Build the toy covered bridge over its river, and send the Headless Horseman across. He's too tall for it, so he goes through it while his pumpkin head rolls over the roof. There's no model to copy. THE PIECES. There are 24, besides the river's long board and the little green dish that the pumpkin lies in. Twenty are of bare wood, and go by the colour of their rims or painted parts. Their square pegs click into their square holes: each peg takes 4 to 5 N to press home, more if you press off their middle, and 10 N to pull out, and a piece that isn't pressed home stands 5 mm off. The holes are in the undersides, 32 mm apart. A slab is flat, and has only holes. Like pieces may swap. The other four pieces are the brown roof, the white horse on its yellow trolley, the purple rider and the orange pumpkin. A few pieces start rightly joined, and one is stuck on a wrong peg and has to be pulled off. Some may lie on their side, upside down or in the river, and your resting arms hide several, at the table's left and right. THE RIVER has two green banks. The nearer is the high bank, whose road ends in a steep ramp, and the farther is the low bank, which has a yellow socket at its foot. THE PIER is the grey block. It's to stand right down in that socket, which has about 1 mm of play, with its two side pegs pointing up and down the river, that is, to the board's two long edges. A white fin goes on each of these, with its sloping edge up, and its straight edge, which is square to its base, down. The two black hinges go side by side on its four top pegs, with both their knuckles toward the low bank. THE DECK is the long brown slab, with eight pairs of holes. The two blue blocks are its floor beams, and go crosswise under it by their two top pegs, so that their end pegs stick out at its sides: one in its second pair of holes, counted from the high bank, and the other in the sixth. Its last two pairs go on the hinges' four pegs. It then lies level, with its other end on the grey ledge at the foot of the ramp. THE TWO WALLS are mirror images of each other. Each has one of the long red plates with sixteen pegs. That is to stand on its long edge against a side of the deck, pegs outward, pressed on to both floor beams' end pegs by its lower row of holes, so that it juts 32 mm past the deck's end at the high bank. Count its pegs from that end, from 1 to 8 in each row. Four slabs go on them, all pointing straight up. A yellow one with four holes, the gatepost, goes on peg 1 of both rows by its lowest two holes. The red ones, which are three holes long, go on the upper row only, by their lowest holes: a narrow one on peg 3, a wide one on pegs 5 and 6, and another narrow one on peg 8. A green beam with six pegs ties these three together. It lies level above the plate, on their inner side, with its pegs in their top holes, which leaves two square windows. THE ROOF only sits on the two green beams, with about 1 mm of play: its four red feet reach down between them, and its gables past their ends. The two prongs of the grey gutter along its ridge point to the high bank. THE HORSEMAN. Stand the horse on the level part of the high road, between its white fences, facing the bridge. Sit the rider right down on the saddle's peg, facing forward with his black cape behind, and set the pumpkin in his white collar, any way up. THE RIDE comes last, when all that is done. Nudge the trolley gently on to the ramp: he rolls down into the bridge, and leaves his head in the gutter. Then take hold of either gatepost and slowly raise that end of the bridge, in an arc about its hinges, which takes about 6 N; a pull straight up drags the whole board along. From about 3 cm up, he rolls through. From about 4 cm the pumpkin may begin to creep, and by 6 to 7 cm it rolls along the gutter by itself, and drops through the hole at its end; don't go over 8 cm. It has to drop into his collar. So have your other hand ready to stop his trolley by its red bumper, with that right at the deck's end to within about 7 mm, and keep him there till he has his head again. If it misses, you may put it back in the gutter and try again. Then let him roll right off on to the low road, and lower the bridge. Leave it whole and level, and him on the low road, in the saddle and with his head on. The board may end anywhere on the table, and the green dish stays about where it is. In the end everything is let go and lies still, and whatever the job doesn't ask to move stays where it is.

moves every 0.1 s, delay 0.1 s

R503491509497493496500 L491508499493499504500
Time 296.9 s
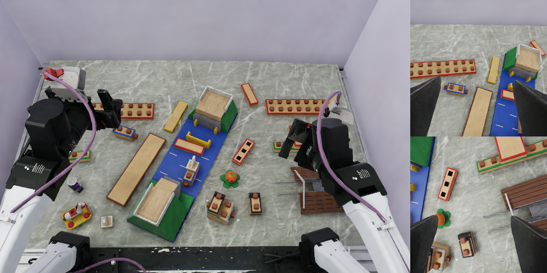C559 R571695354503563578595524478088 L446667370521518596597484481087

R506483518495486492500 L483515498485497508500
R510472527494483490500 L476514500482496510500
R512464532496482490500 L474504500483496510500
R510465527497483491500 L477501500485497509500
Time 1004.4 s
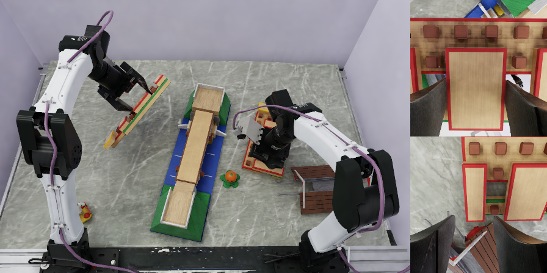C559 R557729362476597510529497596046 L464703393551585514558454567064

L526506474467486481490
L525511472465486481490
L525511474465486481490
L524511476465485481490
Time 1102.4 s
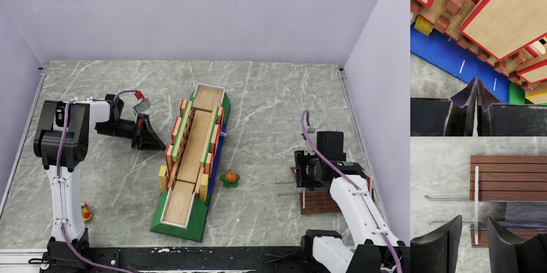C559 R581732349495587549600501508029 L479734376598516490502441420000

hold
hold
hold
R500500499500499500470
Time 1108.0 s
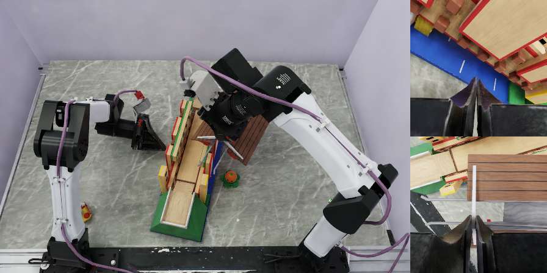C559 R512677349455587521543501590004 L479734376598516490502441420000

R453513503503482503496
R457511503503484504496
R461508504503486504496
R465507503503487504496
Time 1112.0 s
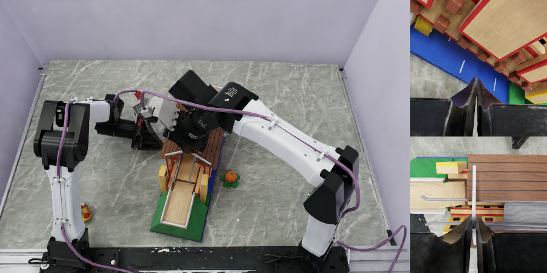C559 R494693348451586510521501598004 L479734376598516490502441420000

R499506502
R499506501
R500508501
R500507501
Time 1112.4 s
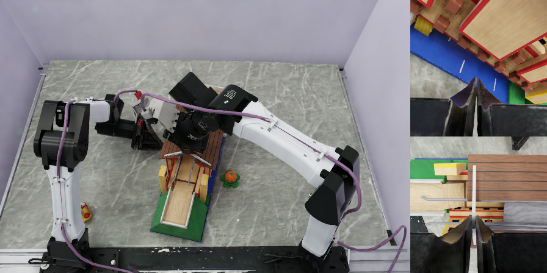C559 R494694348450586510521500598004 L479734376598516490502441420000

R500506501
R499506501
R499506501
R499506501
R499506501
R499506501
R500506501
R500506501
R500506501
R500503501
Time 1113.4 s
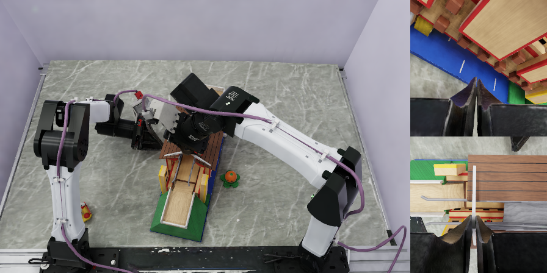C559 R494694348449585511521500598004 L479734376598516490502441420000

R500500500500500500496
R501500500500500500516
R501500500500500500516
R501500500500500500514
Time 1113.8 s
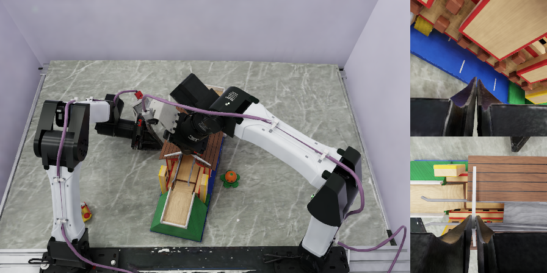C559 R494695348449585511521500598018 L479734376598516490502441420000

R501498500
R501497499
R502497499
R502497499
R505488499
R507479499
R510470498
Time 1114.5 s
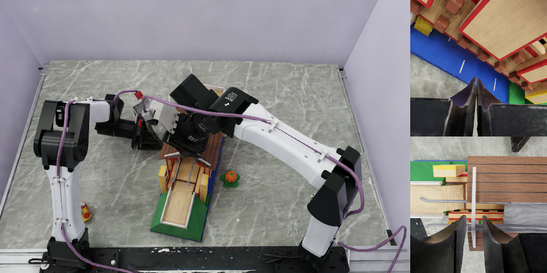C559 R494694348449585511520500598019 L479734376598516490502441420000

R510466498
R512470496
R515473496498500497500
R513485497497500496500
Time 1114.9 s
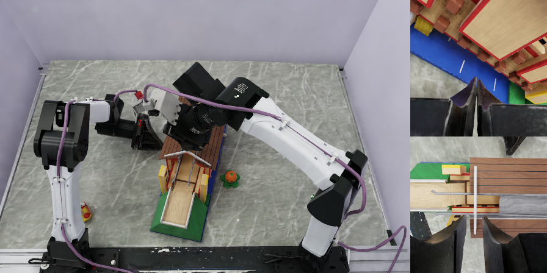C559 R495682347446583513520498598019 L479734376598516490502441420000

R511496499497501496500
R509505499496500495500
R506507500497500496500
R505506502497500497500
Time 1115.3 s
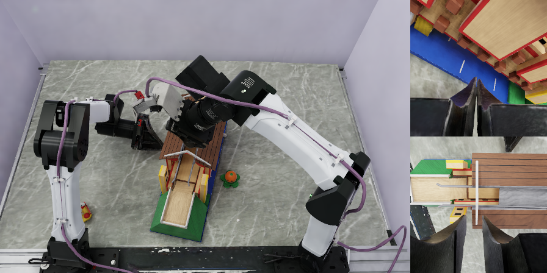C559 R497680346448585512520499598019 L479734376598516490502441420000

R503503503
R503502503
R501500501
hold
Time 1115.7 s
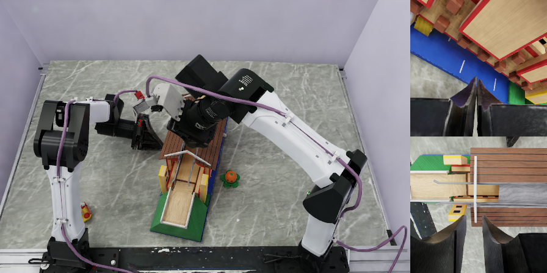C559 R498681347450586511521500598019 L479734376598516490502441420000

R499498499
R499498499
hold
hold
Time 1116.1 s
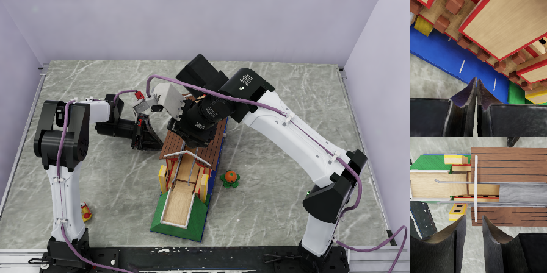C559 R498680347449586510520500598019 L479734376598516490502441420000

hold
R513502504500508500500 L489502495503498507540
R526504508500516500500 L477503490506496515540
R540507509499521500500 L466500484508494520537
R548503511501525500500 L460494486511494523507
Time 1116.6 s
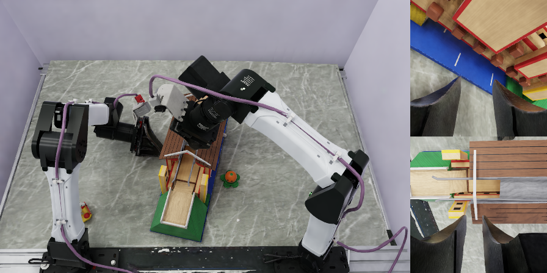C559 R503684348453587511528503596019 L476735371597524491507440420041

R540497511503522502500 L463493492512494521500
R539498510503522501500 L463498487510496521500
R540503511502522500500 L462502481507496522500
R537507510501520499500 L464503480506497520500
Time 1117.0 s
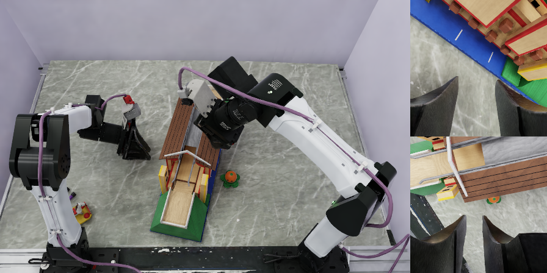C559 R516683350455587520546503589019 L466731367592540500522451415044

R541507510501521499500 L461501478506497521500
R542506510502522499500 L460500476506497522500
R538505509502520499500 L463502476504498521500
R540504509502521499500 L461501474504498522500
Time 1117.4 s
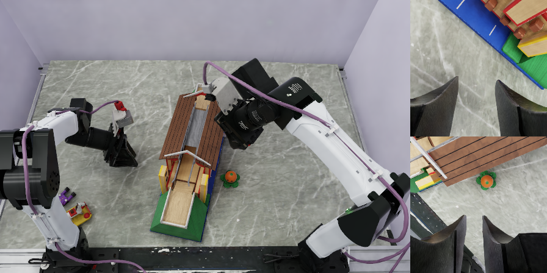C559 R528686352461588526562504578019 L456729361583555507533461414044

R541505509502521499500 L460502472503498522500
R539508508502519499500 L462503472502498521500
R541508508502520499500 L461502469501499522500
R540507509502520499500 L460503468500499523500
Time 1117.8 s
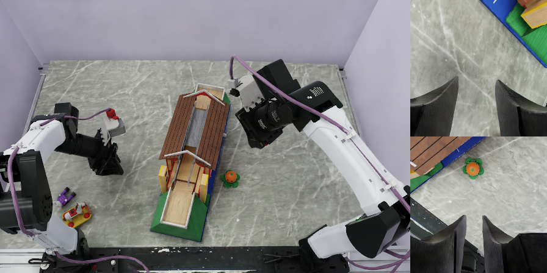C559 R540687354466589532575504566019 L447726354572568512542471414044

R537506509502519499500 L462504468499500521500
R535506508502518499500 L461504465499499522500
R532507507502516498500 L460503463498500522500
R529507505502514498500 L462504464497500521500
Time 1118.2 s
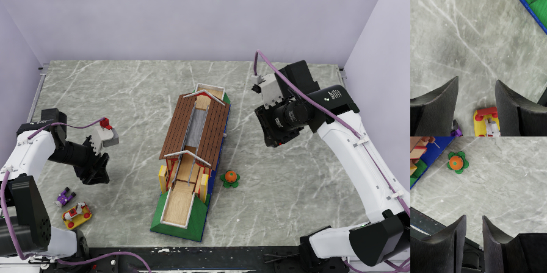C559 R550689356472589536584505553019 L438725346559579515549480415044

R520505505502510498500 L461503463496500522500
R512503503502507499500 L461504462495501522500
R506502503502504499500 L464504462495501521500
R505502502502504499500 L466503465495500520500
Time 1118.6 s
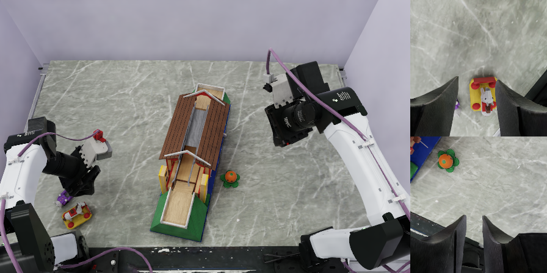C559 R554689356475589538587504548019 L428724337544588517553490416044

R505502502502504499500 L470503469495500518500
R505502502502504499500 L473504473495500516500
R504502502502503499500 L476504477495500514500
R503501502 L479504480496501512500
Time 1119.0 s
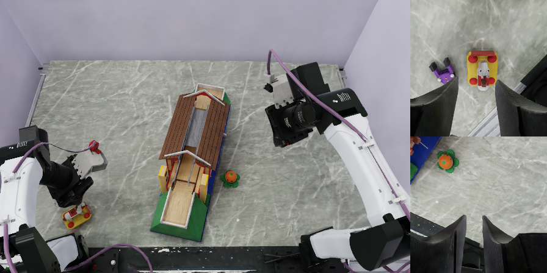C559 R555690356475589539588504547019 L422724330531594517556496417044

R502501502 L483506484496501509500
L487509486496501507500
L490511488496500506500
L491512489497500505500
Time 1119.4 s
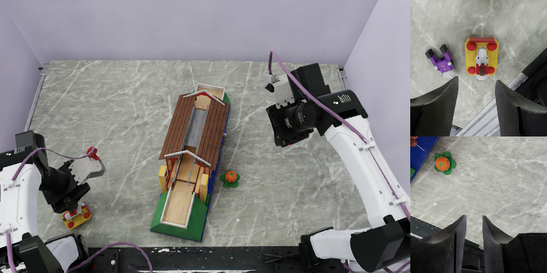C559 R555690357476588540589503546019 L420725327527595515556497417044

L491511491498500505500
L490509494499500505500
L490506497499501505500
L491504499499501505500
